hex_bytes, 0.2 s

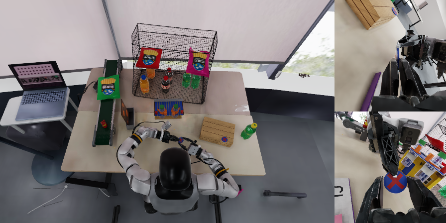R 99 1017 412, -81 9 58, 46 -51 73, 34. L 80 1016 419, 95 31 -10, 18 -75 -63, 3. Camera 1126, 2 86 51, 100 -2 0

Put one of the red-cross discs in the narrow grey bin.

7FD8007FC80B7F28046B68047FF7FE80C7FC7FFFFF
